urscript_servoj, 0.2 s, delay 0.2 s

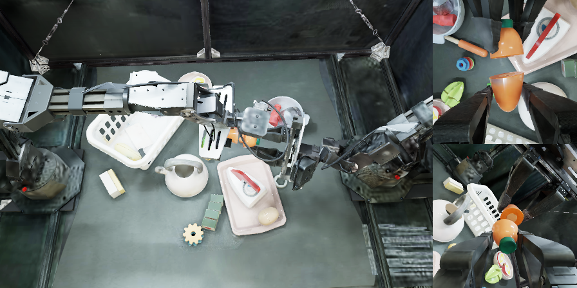R joints 19 -17 66 46 -56 -83, 6 -103 208, 28 96 -5, 57 -12 81, 27. L joints -2 19 -22 10 72 11, 16 -51 221, 15 -36 -92, -95 21 -24, 27. Camera -317 -25 862, 44 0 -90, -3 -100 -2
servoj([0.3361, -0.2967, 1.1490, 0.8015, -0.9827, -1.4437]) # right
rq_move(137) # right
servoj([-0.0415, 0.3341, -0.3805, 0.1763, 1.2616, 0.1836]) # left
rq_move(141) # left

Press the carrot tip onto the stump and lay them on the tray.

servoj([0.3364, -0.2969, 1.1491, 0.8015, -0.9841, -1.4454]) # right
rq_move(224) # right
servoj([-0.0451, 0.4160, -0.4667, 0.1686, 1.2893, 0.2026]) # left
rq_move(191) # left
